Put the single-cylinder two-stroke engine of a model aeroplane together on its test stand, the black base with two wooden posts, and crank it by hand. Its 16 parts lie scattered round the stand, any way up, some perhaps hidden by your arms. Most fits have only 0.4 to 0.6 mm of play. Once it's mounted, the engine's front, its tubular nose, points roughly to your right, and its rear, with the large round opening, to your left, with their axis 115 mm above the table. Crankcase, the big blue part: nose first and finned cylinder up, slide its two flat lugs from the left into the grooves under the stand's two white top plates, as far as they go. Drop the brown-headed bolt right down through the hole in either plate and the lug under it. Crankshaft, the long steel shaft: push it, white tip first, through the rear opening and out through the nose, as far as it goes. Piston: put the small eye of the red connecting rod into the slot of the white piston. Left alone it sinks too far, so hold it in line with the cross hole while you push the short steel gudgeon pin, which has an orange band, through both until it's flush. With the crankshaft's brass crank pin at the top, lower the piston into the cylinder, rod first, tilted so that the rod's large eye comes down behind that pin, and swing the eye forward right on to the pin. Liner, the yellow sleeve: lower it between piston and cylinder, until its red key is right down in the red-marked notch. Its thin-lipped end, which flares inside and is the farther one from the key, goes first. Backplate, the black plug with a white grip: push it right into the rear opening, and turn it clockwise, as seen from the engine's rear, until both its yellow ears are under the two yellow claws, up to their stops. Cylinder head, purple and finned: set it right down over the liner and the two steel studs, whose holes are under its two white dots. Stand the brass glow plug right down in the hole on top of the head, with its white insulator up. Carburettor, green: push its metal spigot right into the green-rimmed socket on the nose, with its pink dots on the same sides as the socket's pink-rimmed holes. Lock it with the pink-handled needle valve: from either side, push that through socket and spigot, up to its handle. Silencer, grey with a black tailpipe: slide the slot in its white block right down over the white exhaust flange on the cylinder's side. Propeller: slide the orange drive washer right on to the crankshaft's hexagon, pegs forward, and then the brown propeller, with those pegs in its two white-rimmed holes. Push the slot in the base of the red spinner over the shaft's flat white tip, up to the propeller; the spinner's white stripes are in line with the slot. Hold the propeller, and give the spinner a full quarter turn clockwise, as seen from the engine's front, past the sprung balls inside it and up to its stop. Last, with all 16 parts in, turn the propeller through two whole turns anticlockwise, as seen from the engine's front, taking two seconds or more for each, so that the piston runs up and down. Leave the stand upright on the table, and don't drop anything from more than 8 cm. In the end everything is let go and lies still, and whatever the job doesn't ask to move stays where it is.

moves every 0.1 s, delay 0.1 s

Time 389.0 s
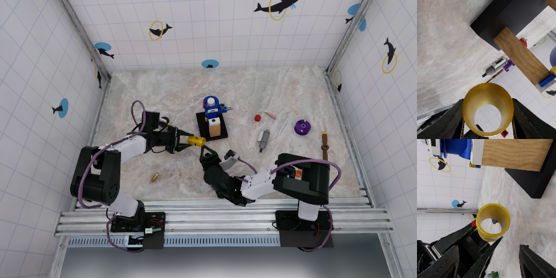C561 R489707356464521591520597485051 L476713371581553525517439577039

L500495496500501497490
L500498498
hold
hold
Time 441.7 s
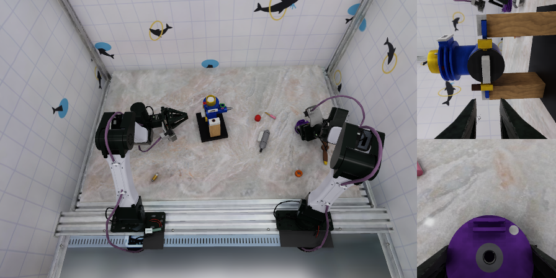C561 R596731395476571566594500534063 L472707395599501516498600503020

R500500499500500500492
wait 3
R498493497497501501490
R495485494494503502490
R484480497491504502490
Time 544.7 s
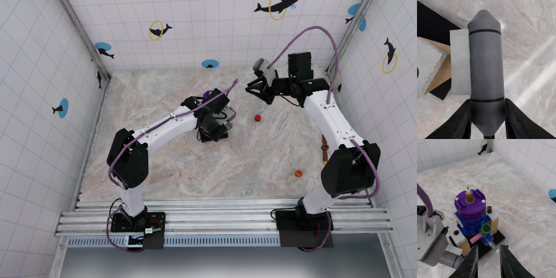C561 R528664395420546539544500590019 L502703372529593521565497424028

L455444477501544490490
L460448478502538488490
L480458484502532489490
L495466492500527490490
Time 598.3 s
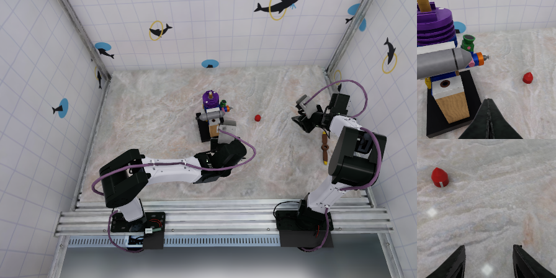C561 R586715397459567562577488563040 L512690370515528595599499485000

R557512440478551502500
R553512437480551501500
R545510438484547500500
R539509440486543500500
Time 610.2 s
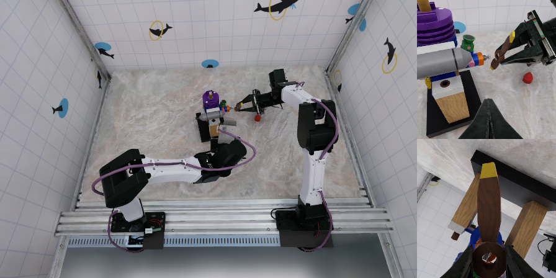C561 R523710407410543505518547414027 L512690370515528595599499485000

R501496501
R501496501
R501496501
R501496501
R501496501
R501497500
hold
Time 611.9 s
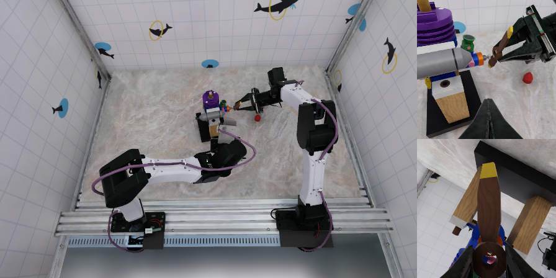C561 R521708406410543504519548415027 L512690370515528595599499485000

R496506499495501498500
R499507500495502497500
R500508500495502497500
R500509500495502497500
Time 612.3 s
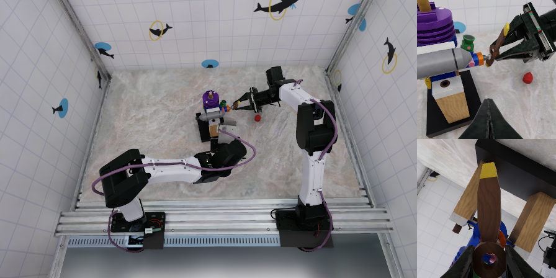C561 R520707406410543504519548414027 L512690370515528595599499485000

R500509500496502498500
R500509500496501498500
R499509499497501498500
R499508499
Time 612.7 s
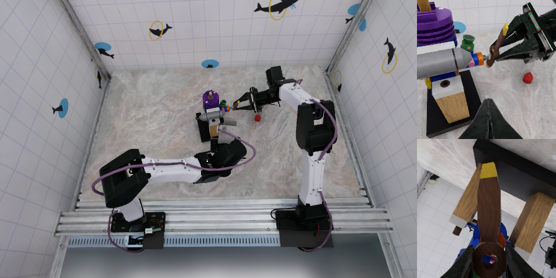C561 R520707406410544504519546413027 L512690370515528595599499485000

R500507500
R500506500
R501506500
R501505500
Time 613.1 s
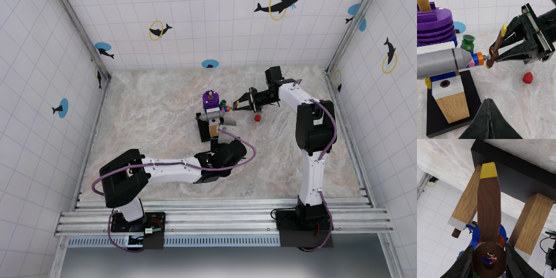C561 R520708406411545504519545413027 L512690370515528595599499485000

R500505500
R501505500
R501505500
R500505500
R500504500
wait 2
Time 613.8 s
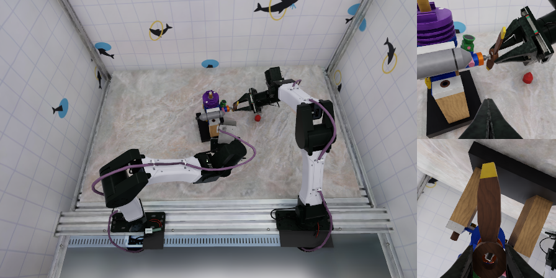C561 R520709406411546503519544412027 L512690370515528595599499485000

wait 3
R499501499
R498501499
R497501499
R496501499
R495501499
R494501499
R493500500
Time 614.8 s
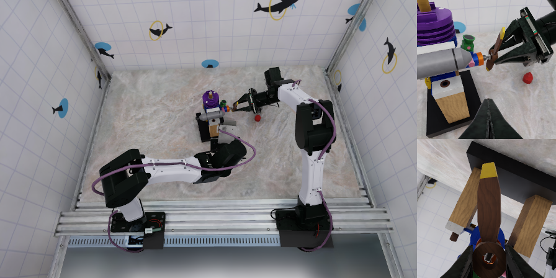C561 R519709406411546503519543412027 L512690370515528595599499485000

R492500500
R490500499
R490500499
R491499500
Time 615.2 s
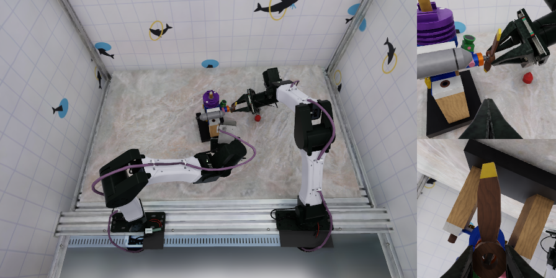C561 R518709405411545502519542411027 L512691370515528595599499485000

R492499499
R492499499
R492499499
R500500500500500500500
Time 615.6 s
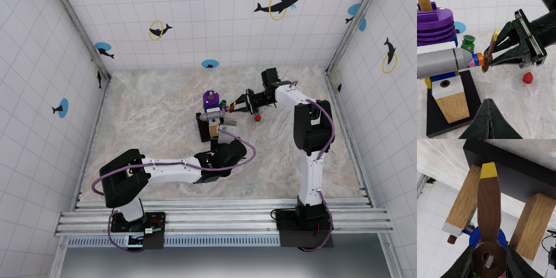C561 R517709405411545502519542411027 L512691370515528595599499485000

hold
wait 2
R499500500496500499500
R498500499492500498500
R497500500489500498500
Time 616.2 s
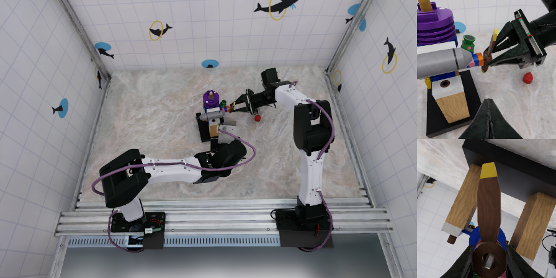C561 R517709405411545502519540410027 L512691370515528595599499485000

R495500499487500497500
R494500498494500499500
R494500498502500500500
R494500499508500501500
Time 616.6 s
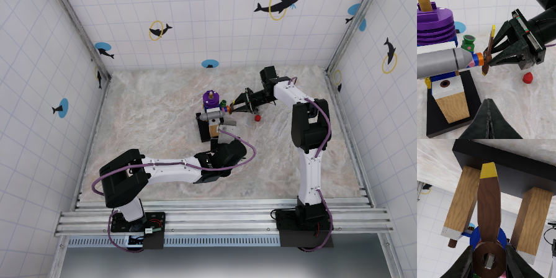C561 R516710405411546497519531407027 L512691370515528595599499485000

R494499500513500501500
R495499500515500501500
R495499500515500501500
R495499500515500501500
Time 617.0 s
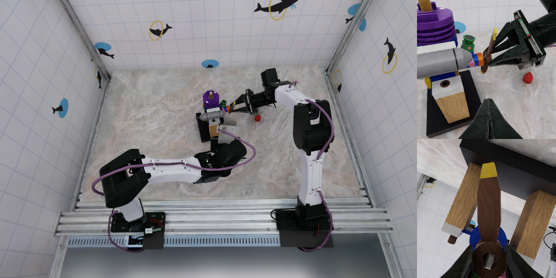C561 R516710405410543502518541410027 L512691370515528595599499485000

R495499500515500501500
R495499500508500499500
R495500499500500497500
R496500499494500496500
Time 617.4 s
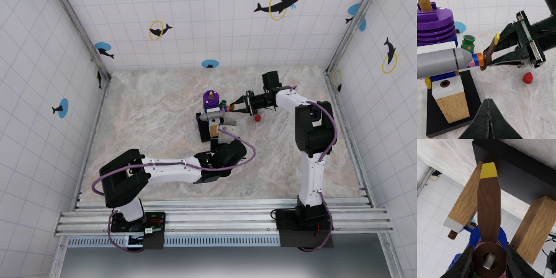C561 R516709405409541506516550415027 L512691370515528595599499485000

R495500499490500495500
R496500499492500496500
R497500499494500497500
R496500499497500498500
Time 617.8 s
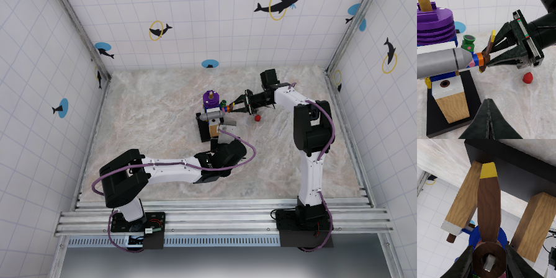C561 R515709405410543503518543412027 L512691370515528595599499485000

R495500500
R500500500500500500500
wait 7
R498500500
R497500500
R496500500501500500500
R495500499
R494500499
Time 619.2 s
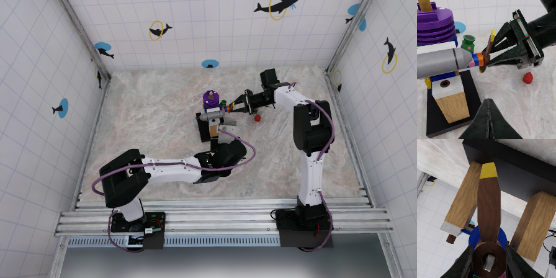C561 R515709405410544503518542411027 L512691370515528595599499485000

R492500499
R493500499
R493501498
R493501498
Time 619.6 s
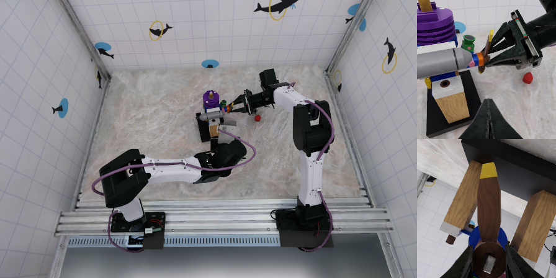C561 R515709405410544502518541411027 L512691370515528595599499485000

R493500498503499499500
R500500500500500500500
hold
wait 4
R500500499500500500518
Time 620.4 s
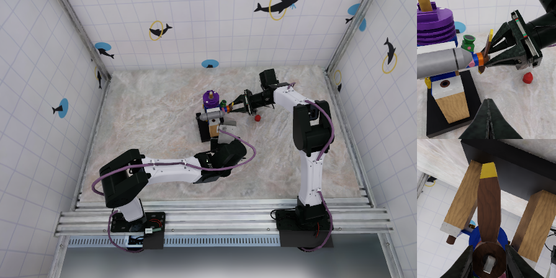C561 R515709405410544503517541411027 L512691370515528595599499485000

R499500499500500500518
R500500499500500500512
hold
R500500499
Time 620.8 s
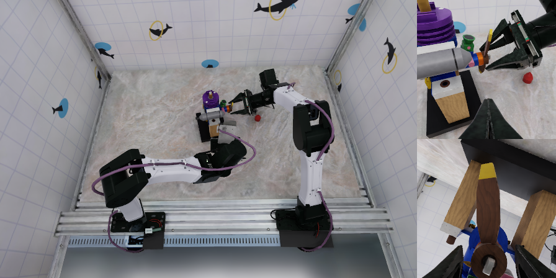C561 R515709405410544502517541411044 L512691370515528595599499485000

R500500499
hold
hold
hold
R499498501
R499498501
R499498501
R500498501
R500498501
R500498501
R500498501
R500498501
R500498501
R500498501
R500498501
R500498501
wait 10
R514495496499499499500
R527492491497499499500
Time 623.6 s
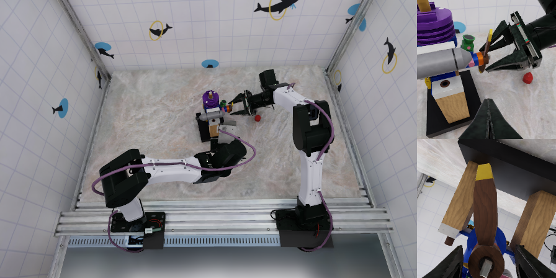C561 R514710404410544502518541410044 L512691370515528595599499485000

R534490494499499495500
R540489500503500493500
R533498501509499483500
R524511498512497475500
